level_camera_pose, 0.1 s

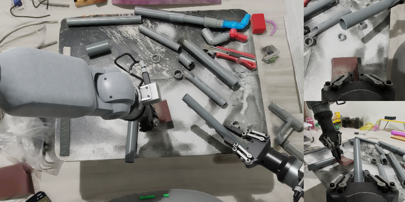R 178 885 223, -73 34 59, 63 0 78, 21. L 15 940 263, 32 94 8, 22 1 -98, 8. Camera 986, 0 95 32, 100 0 0
R544721306427534559563500578021 L504735316532594508522501402008

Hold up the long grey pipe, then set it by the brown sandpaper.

R544721306427534559563500578000 L504736314533594508522500402000
